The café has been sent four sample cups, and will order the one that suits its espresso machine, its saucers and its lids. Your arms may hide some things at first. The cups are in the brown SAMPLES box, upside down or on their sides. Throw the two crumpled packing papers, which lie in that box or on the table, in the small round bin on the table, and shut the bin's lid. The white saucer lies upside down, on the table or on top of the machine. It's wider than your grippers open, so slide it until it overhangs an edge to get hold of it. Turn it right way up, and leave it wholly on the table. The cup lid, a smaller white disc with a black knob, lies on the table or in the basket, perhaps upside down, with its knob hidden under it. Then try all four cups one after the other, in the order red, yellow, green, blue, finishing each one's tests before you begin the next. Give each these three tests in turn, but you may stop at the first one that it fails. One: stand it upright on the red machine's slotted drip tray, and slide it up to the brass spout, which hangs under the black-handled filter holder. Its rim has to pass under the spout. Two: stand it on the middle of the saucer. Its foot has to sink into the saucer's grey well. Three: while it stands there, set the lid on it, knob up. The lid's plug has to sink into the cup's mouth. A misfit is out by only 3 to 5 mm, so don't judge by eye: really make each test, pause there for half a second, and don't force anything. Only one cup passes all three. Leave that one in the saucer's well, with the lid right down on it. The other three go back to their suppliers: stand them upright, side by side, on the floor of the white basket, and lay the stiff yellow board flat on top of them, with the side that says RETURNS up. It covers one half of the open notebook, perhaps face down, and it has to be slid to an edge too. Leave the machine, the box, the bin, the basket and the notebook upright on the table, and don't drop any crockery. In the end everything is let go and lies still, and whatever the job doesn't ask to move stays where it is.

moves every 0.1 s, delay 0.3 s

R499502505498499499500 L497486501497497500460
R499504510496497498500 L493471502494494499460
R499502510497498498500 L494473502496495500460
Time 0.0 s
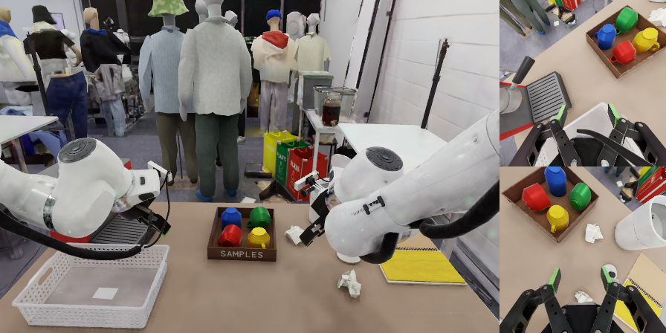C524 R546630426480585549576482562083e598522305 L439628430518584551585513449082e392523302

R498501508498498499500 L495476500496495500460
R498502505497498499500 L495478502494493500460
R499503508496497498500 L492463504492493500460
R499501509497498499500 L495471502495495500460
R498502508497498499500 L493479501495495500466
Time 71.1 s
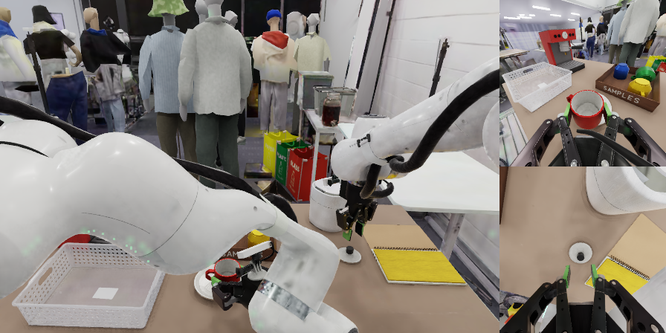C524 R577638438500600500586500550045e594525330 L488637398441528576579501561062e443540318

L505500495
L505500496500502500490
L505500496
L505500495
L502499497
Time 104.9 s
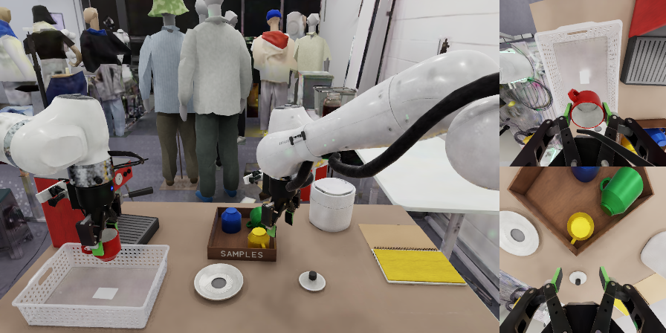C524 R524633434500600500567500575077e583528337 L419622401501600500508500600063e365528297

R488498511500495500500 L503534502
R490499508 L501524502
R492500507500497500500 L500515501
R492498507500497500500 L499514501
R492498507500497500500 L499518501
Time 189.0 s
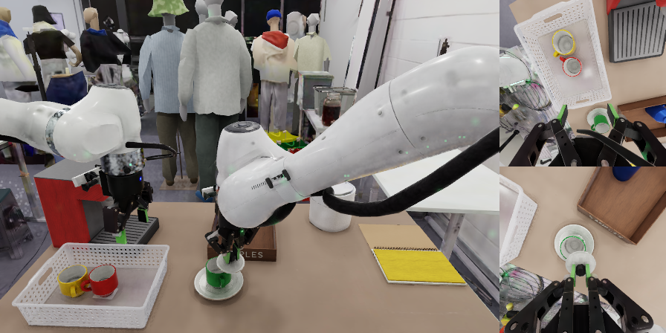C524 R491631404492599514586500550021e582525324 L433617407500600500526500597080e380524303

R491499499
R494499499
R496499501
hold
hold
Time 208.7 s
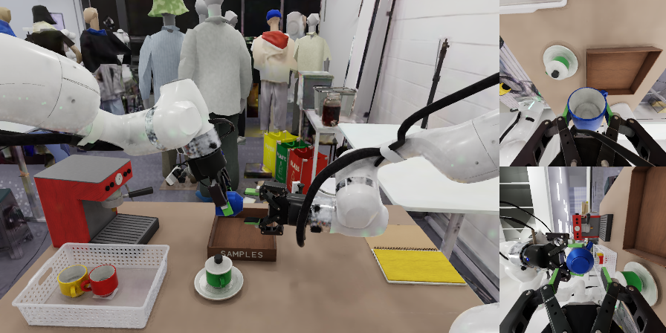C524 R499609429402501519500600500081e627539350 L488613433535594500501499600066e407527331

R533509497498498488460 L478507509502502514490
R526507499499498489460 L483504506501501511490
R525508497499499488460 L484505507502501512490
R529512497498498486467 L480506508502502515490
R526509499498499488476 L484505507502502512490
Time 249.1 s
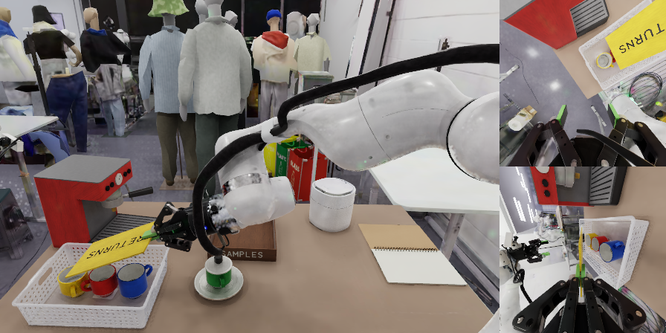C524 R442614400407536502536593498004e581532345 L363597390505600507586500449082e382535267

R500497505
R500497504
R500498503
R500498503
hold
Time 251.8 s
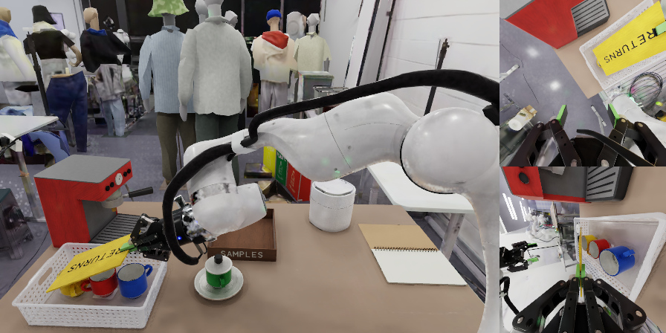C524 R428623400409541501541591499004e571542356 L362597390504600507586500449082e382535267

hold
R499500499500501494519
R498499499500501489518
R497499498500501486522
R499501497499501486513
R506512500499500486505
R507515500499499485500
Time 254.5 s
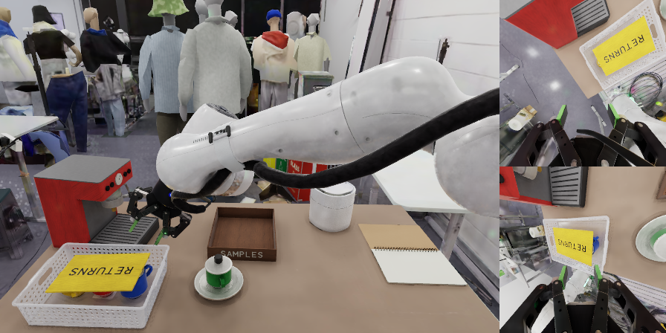C524 R442611399447585502585553497061e570531332 L362597390504600507586500449082e382535267

R500505500
R499503501
hold
hold
hold
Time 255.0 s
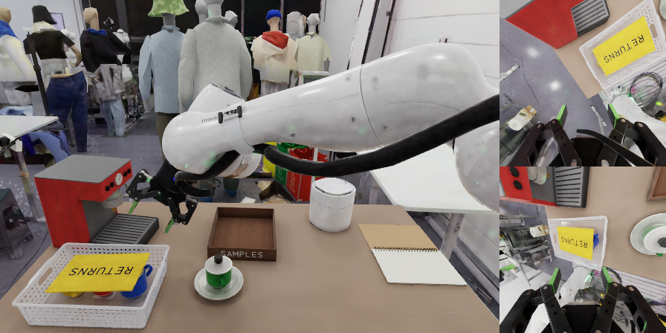C524 R444604399447585501585553497083e573529329 L362597390504600507586500449082e382535267

hold
hold
hold
hold
hold
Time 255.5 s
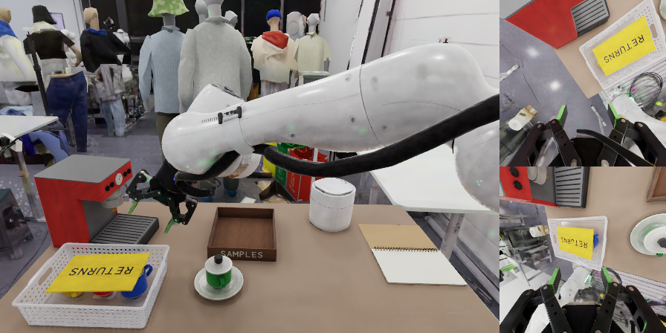C524 R444604399447585501585553497083e573529329 L362597390504600507586500449082e382535267

hold
hold
hold
hold
hold
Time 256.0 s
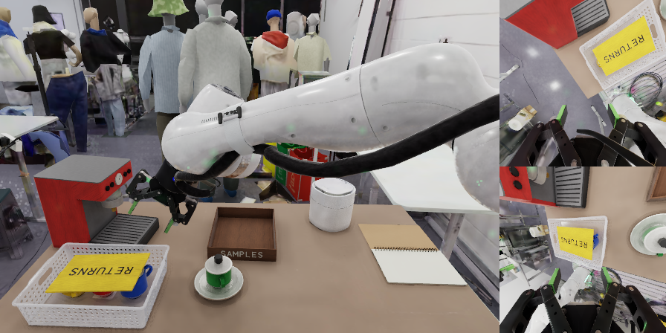C524 R444604399447585501585553497083e573529329 L362597390504600507586500449082e382535267

hold
hold
hold
hold
hold
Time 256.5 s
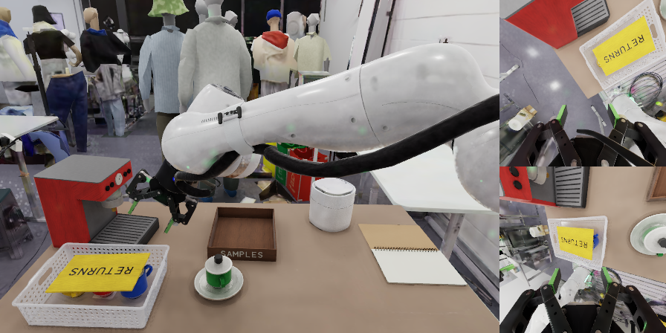C524 R444604399447585501585553497083e573529329 L362597390504600507586500449082e382535267

done
